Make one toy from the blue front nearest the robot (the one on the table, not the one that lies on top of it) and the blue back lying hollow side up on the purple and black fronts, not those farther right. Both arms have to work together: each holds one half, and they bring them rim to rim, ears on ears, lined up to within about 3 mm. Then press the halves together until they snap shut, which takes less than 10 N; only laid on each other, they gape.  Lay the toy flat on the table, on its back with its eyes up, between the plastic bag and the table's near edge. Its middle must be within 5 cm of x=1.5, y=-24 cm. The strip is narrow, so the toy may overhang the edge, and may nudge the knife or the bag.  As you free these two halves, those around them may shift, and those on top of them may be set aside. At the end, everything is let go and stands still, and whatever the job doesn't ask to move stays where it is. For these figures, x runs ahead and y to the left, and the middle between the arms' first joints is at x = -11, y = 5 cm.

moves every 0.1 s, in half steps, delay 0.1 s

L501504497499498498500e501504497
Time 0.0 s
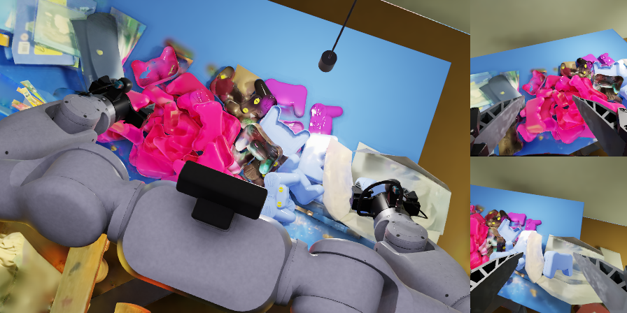C581 R581864288502581558600504491082e602749208 L447864339535582545580499440083e380756277

L506512494497490497500e504514494
L514526485494480494500e511530490
L528540476490474489500e518544485
L544552467487470485500e527558485
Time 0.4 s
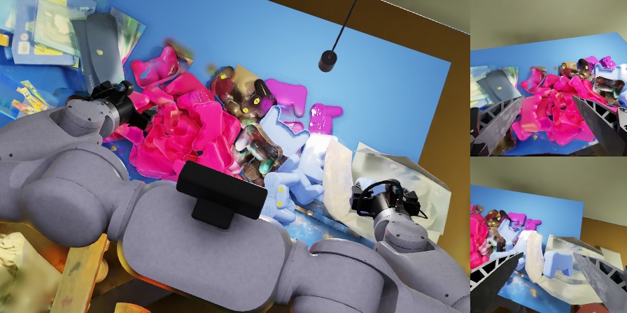C581 R581864288502581558600504491082e602749208 L449868337533582546585495448083e381760276

L564560458484466484500e536570488
L589564443480464484500e546578493
L614564431475468483500e557582500
L637558423471474482500e568584509
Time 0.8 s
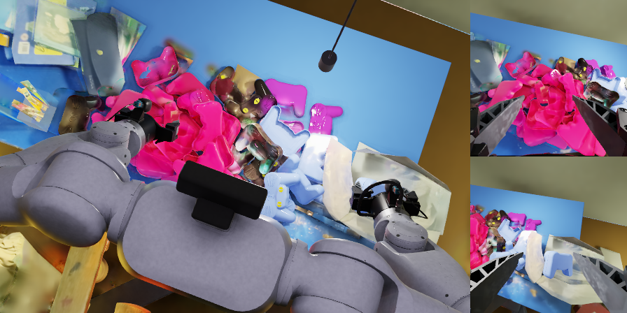C581 R581864288502581558600504491082e602749208 L462880327531585543594480472083e389773274

L651548416470480485500e580582518
L660536411472488490500e587576528
L662524404475496494500e592566537
L652510407477502495500e594556542
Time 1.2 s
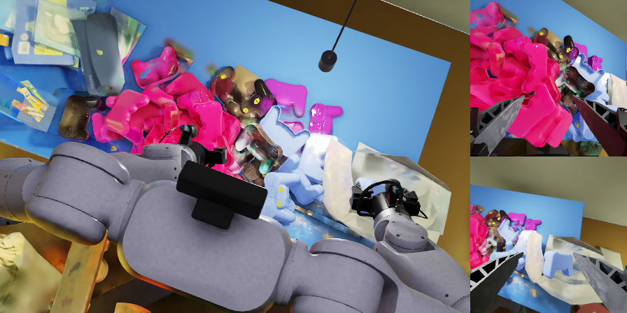C581 R581864288502581558600504491082e602749208 L490890308532591528595469491083e404788277

L633502412478508499500e591542546
L609496422484512503500e587532545
L586492436491512505500e578522539
L563492448494512506500e566514533
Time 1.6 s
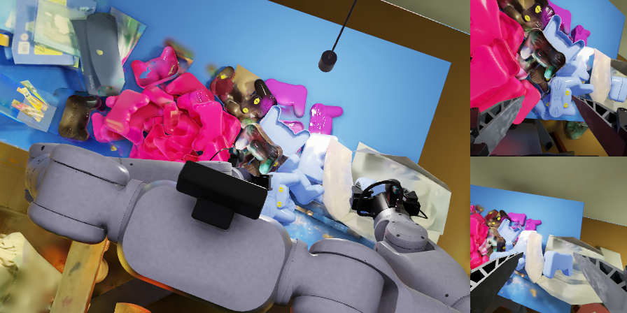C581 R581864288502581558600504491082e602749208 L514891290532594513595469492083e421796285

L543494465497510505500e549508526
L524496484499508503500e531504517
L511500494e513500508
L503502501
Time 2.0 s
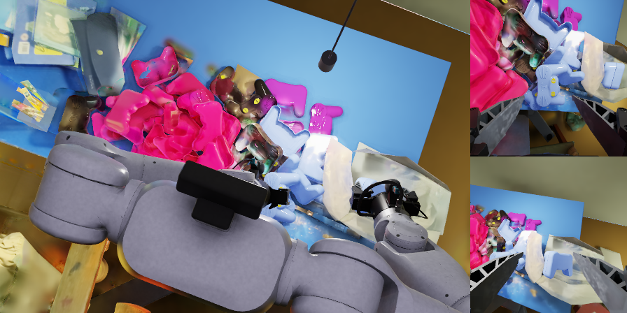C581 R581864288502581558600504491082e602749208 L521890284530595509595472487083e430798290

hold
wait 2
L503512501501500502491
L507522502503500501491
L509528503503500501495
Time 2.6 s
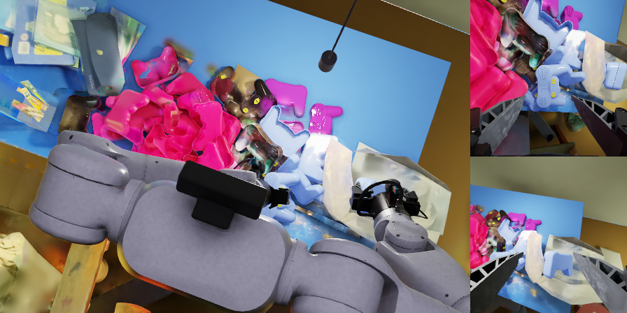C581 R581864288502581558600504491082e602749208 L522891284529595509595472486077e431798290

L508528504
L508528504
L509528503501500502500
L509528503
